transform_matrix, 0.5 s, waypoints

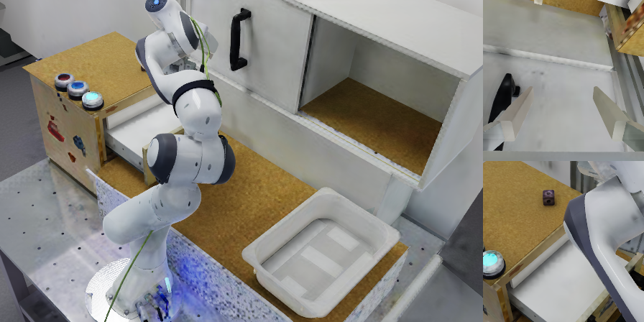R 458 245 387, 64 15 -75, -24 97 -1, 78. Camera -639 -867 1262, 59 48 -65, 67 -74 6
matrix: -0.730 -0.235 0.642 0.458 -0.184 0.972 0.147 0.245 -0.659 -0.010 -0.752 0.387; gripper: 0.078

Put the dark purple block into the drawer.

matrix: -0.704 -0.665 0.251 0.455 -0.626 0.747 0.224 0.398 -0.337 0.000 -0.942 0.343; gripper: 0.079
